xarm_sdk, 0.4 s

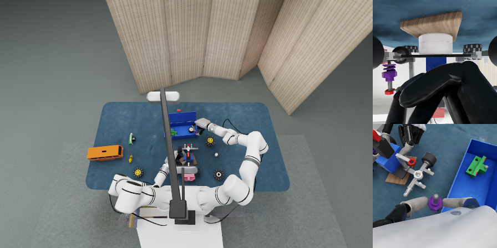R 461 -77 130, -33 52 -79, 88 48 -5, 23, tips -1 95 123, -16 116 150, -14 79 81, -30 80 71, -46 83 61. L 283 2 79, 1 -95 -31, 100 1 0, 30, tips 0 91 123, 20 120 148, 18 80 81, 34 81 71, 54 79 71. Camera -100 -13 1288, 48 0 -88, -2 -100 -1
right.set_servo_cartesian([461.5, -77.1, 130.5, -176.4, -38.0, 116.6])
right.set_gripper_position(199)
right.move_thumb(-1.1, 94.7, 123.2)
right.move_index(-16.2, 115.8, 150.4)
right.move_middle(-13.9, 79.3, 80.9)
right.move_ring(-30.3, 79.7, 70.6)
right.move_little(-45.9, 83.0, 61.1)
left.set_servo_cartesian([282.5, 1.7, 79.4, 179.6, 72.2, 90.3])
left.set_gripper_position(264)
left.move_thumb(-0.2, 90.8, 123.4)
left.move_index(20.4, 120.0, 147.7)
left.move_middle(17.9, 79.8, 81.4)
left.move_ring(33.5, 80.8, 70.6)
left.move_little(54.4, 79.4, 70.9)

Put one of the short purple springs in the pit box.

right.set_servo_cartesian([502.1, -63.6, 110.6, -170.5, -24.3, 120.5])
right.set_gripper_position(0)
right.move_thumb(-1.1, 94.6, 123.4)
right.move_index(-16.3, 115.5, 150.3)
right.move_little(-45.9, 82.9, 61.1)
left.set_servo_cartesian([284.3, 3.9, 78.4, 179.9, 71.8, 90.9])
left.set_gripper_position(0)
left.move_thumb(0.0, 90.4, 124.0)
left.move_index(20.4, 119.9, 147.7)
